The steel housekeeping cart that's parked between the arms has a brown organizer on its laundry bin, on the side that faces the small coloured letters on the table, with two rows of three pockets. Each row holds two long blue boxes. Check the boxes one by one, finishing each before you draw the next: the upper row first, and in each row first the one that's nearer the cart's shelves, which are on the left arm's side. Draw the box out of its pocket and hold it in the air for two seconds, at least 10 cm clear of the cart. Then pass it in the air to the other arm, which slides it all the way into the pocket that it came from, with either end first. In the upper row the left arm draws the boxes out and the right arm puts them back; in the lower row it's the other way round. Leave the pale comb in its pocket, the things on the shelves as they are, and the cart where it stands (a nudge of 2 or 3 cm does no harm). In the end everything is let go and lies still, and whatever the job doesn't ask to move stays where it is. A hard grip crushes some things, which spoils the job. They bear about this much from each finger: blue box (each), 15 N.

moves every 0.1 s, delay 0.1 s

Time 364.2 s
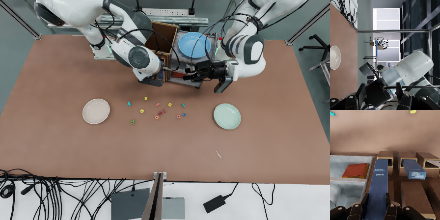C570 R494659373516585550403505524033e388589409 L524624338401500485500400500056e647569434

R498467468495502495500
R500469469496501494500
R496466472495500491500
R493464474495500487500
R491460475495500485500
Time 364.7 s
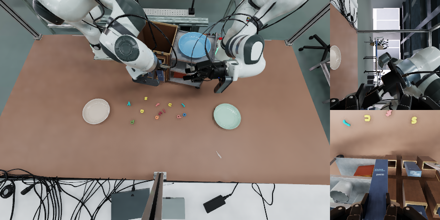C570 R494647364523586546404512526033e387588409 L524624338401500485500400500056e647569434

R491468481495500488500
R487466483493500486500
R486464485492500484500
R485467487492500484500
R476469487490501482500
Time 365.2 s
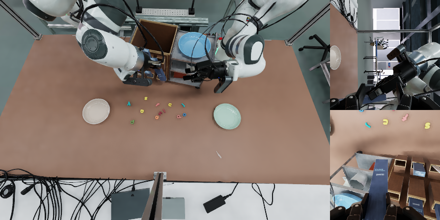C570 R491633356540581543409531526033e380585411 L524624338401500485500400500056e647569434

R473470487489502480500
R476482491490502486500
R472488492489503486500
R473490493489504483500
R471491492488504479500
